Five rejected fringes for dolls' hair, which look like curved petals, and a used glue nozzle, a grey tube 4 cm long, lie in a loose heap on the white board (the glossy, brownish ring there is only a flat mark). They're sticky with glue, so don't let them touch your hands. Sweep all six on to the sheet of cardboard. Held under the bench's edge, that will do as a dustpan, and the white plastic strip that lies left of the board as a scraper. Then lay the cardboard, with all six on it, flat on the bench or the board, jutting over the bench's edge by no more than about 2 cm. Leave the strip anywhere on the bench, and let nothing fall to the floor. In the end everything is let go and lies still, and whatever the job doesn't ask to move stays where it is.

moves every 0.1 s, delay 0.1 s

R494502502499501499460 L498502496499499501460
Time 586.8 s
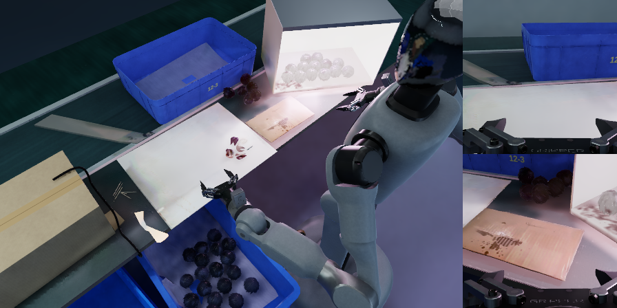C552 R622756523427554541549500587102e722719419 L480762428455526585588495548102e587727308

R489505505498502497460 L496504492497499501460
R474508510496503494460e520500554 L491509483494497503460
R463511514494504492472e547467609 L487512475491496505460
R456514511493502490484 L486514472490496505469
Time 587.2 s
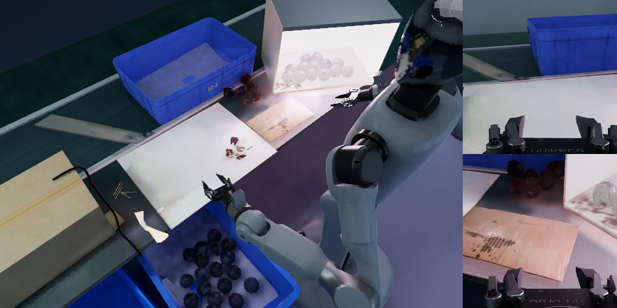C552 R615758528432560543554502584057e725719433 L477765423452530582587501550055e588726307

R456521511491503487493e510453656 L485514471490495505482
R455524514491504486500e478468650 L485515470490495505494
R455523519492504485500e453486629 L485516469490495505500
R457520522494504486500e439501598 L484515469489495505500
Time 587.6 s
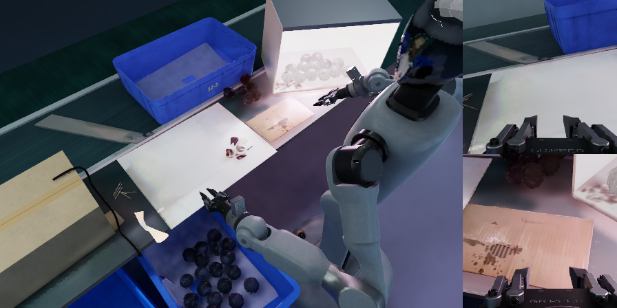C552 R598765532443573538560506580046e728707482 L471770411444537574583515555031e589723304

R455516524494505487500e430505581 L485515470489495505500
R452516525493506487500e423503574 L485515470490495505500
R448516528492506487500e415501567 L485516469490495505500
R445515529492506487500e410499558 L485515469490495505500
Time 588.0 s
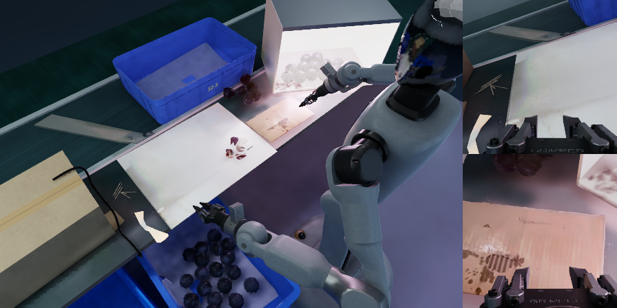C552 R583773538457584532566505575046e705709510 L465776399436543564577529557030e590721303

R445513530493506487500e411495547 L485515470490495505500
R449511527494506489500 L485516470489495505500
R455514524494506490500 L486517470489495504500
R457516522493506490500 L487516470490495504500
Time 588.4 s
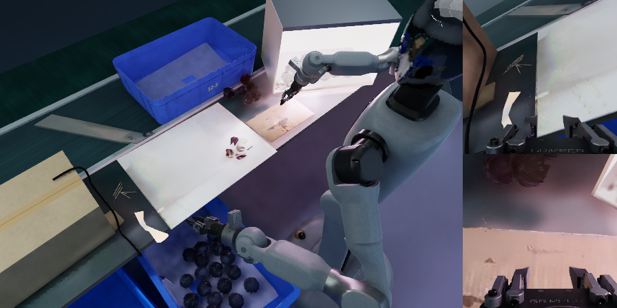C552 R562779547475594524573502569046e673707527 L459781387429546553570543557030e589720302

R458515524494507489500 L486516469490495505500
R469518523497505492500 L487516471490496504500
R479521520499502496500e457475504 L488515474491496503500
R493522515500502497500e475484501 L490511479493497503500
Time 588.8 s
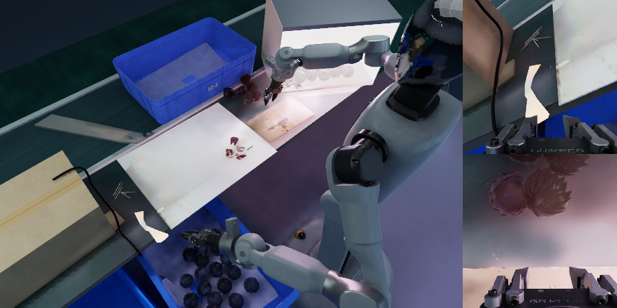C552 R547787553487598517577499564046e647699532 L453786375423548542563556554030e588720302

R496517512 L492510483494497503500
R497512506 L494507488496498502500
R498509503 L497505493498499501500
R499504501e495491502 L498503496
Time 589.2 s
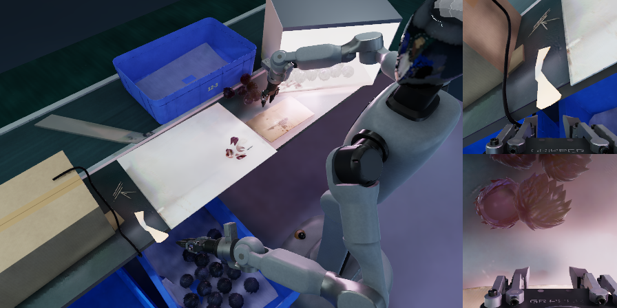C552 R545793557489598518578497562046e640696532 L450789369420548536559561552030e588720302

R500502499e496490502
R500499502
hold
hold
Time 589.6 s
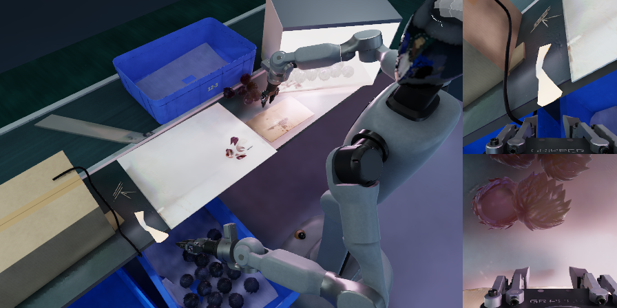C552 R545794557489598518578497562046e639694532 L450790368419547535559562552030e588720302

hold
R499502499
R499504500
R500505500
R501506500e495489502
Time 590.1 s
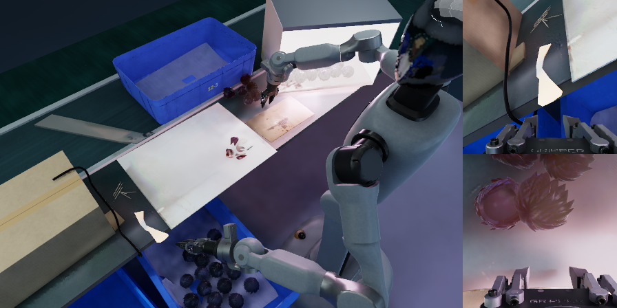C552 R544794557489598518578498563046e639693532 L450790368419547535559562552030e587720302

R501507500e494486502
R502504504
R501505502
R500506501
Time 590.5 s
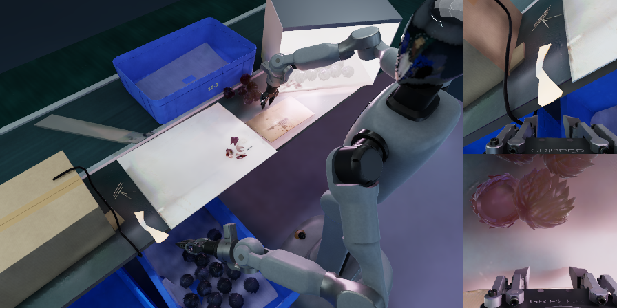C552 R545796557489598518578498563046e637691533 L450790368419547535559562552030e587720302

R502507500e494491501
R500500500
R500500500500500500500
hold
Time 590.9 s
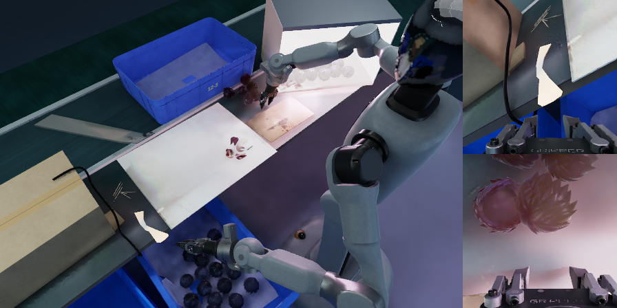C552 R543796557488598518578498562046e635688533 L450790368419547535559562552030e587720302

hold
R502501501
R502501501e503506500
R502501501e503506500
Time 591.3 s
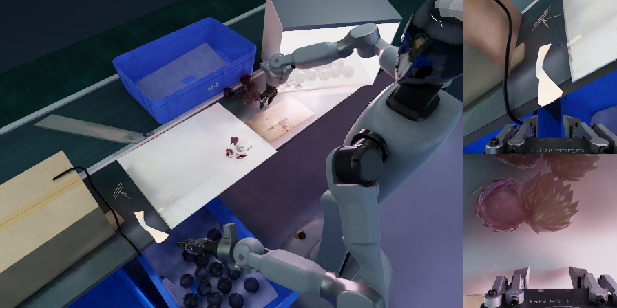C552 R543796557488598518578499562046e635688533 L450790368419547535559562552030e587720302

hold
hold
hold
R505500495 L498503503494498505500
R509499490500500498500 L495506507488496511500
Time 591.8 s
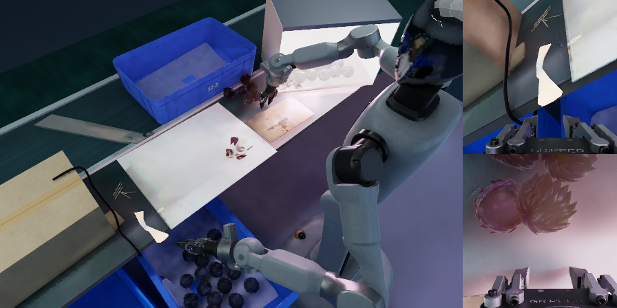C552 R544796557488598518578498562046e636689533 L449790368418547534557564551030e587721303

R514499484 L497510512487496512500
R518499480 L498512510487496511500
R522499479e522491506 L497512509486496511500
R522499478e521492505 L497512509486496511500
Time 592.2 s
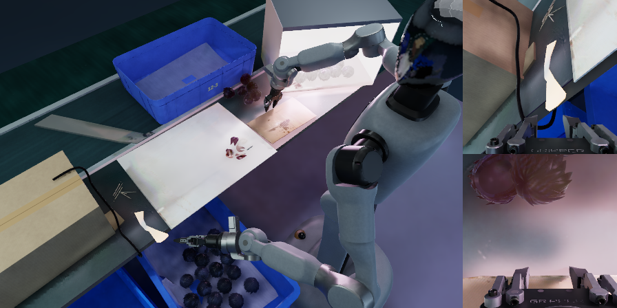C552 R550796551490598518579497562046e642688534 L447791372409536521541583539030e585729309

R522499478 L496512509487495512500
R522499479 L496513508487495512500
R514499484 L497515508486496511500
R508499490 L496514506486495511500e501526537
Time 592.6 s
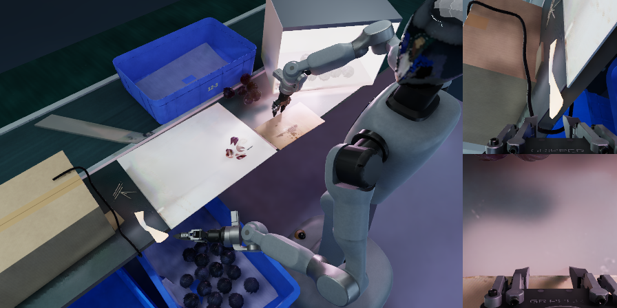C552 R558796543490598518578497562046e649686536 L445793375403522510524594525030e582738318

R501487497497502508500 L495514505486495512500e502526541
R498476501494504515500 L494513503486495511500
R503475502493505518500 L489512500491496506500
R506479495492504518500 L485511501497498502500
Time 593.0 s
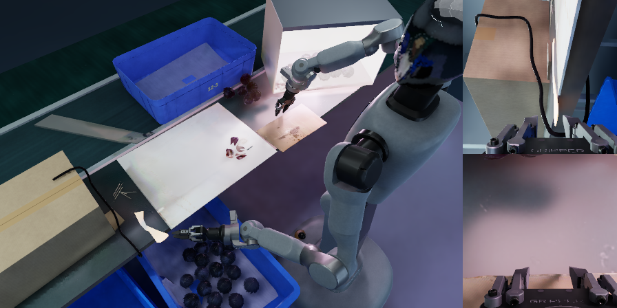C552 R560791540477597512580512559046e662685536 L442795379400504501504600505030e580748333

R516489488492504517500 L482506500
R519495484493505517500 L480503498e491505511
R523499481492505517500 L479502497e492505511
R523499480492504517500 L480503496
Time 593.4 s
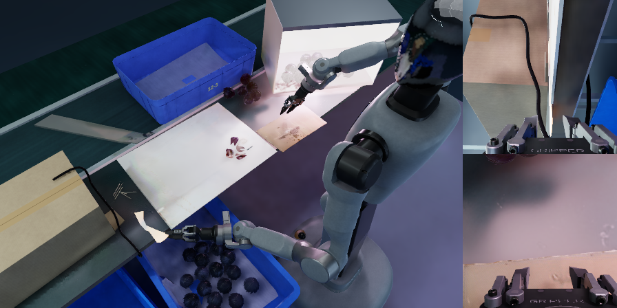C552 R566787535453588503576539552046e683684532 L435797379400503501503600503030e575750338

R524499482492505516500 L489503498
R524500481492505516500 L496502497
R524501482493505516500 L500502498
R525502482492504516500
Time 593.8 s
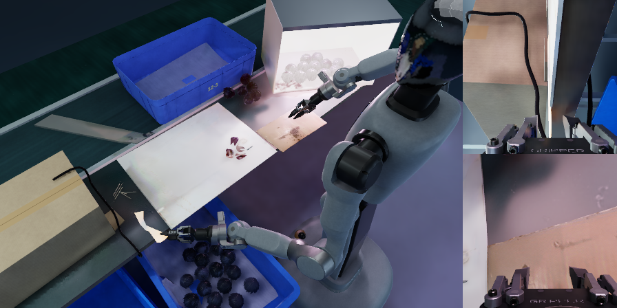C552 R574786528434575497567560542046e699683525 L431797379400503500503600503030e573751340

R525502482492504516500 Le506502505
R526503485493505516500 Le507503506
R526503484493505515500
R526504484492505515500e509509492
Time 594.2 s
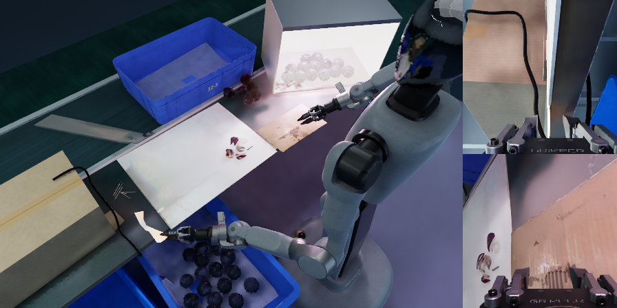C552 R584785519415553493549582529046e708683520 L431798379400503500503600503030e574751342

R525504484492504516500e504514494
R525506485493504515500
R520511486493504515500
R517515486492504516500
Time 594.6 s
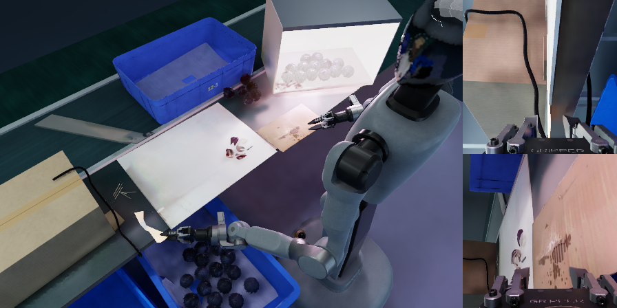C552 R594786513405529494528595516046e708689518 L431798378400503500503600503030e574751342

R512523489492504516500
R507528492493504515500
R503522496497502508500 Le505502504
R495515503499501503500e493523492 Le505502504
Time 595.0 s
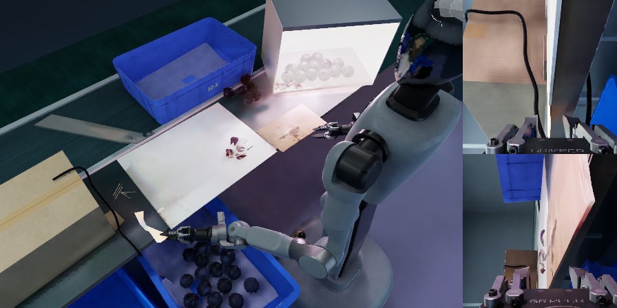C552 R599793508400507498507600504046e701705517 L431798379400503500503600503030e575751342

R488508510499501504500e494519492
R487506507499501504500
R490504506
R491501506
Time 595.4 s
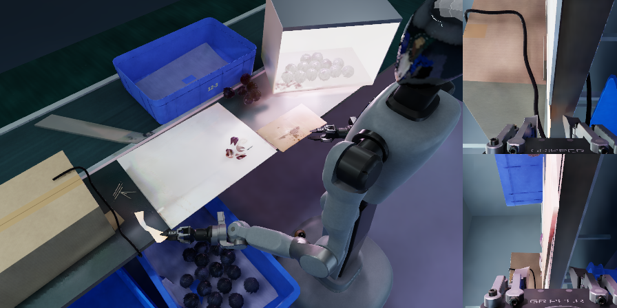C552 R596797510400503499502600501046e698712514 L431798378400503500503600504030e575752343

R491499506
R491498506
R492499505
R492499505
